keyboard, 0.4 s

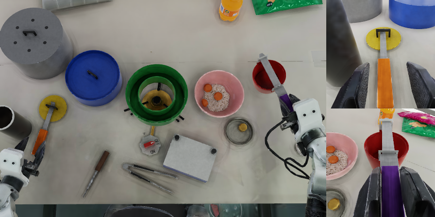R 296 780 256, -26 38 89, 91 -20 35, 20. L -330 871 171, 23 36 90, 97 2 -26, 39. Camera 923, 0 96 29, 100 0 0

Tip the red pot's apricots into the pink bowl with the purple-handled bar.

R> d8 f9 w1 k2 e3 j6 x20
